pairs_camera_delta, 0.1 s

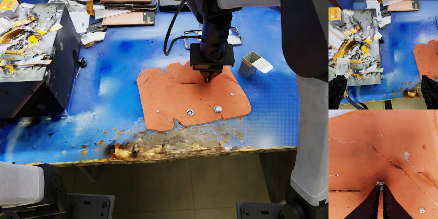R 115 -85 671, 3 54 84, 100 3 -6, 7. L -248 -190 398, 7 4 100, 100 2 -7, 94. Camera 545, -3 -53 -85

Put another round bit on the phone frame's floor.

R: position x=+0 y=-4 z=-4 rotation rx=+0.6 ry=-0.1 rz=+0.1 grip=-3 | L: position x=+0 y=+0 z=+0
